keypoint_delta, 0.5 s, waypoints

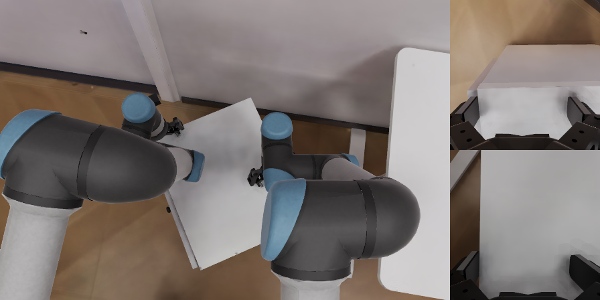R 147 1266 206, 7 95 -31, -92 -5 -38, 85. L -189 1262 331, 7 100 -1, 92 -6 39, 85. Camera 989, 0 97 23, 100 0 0

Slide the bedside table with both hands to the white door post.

R495500499495499494501499502 L495501507503498497500500503
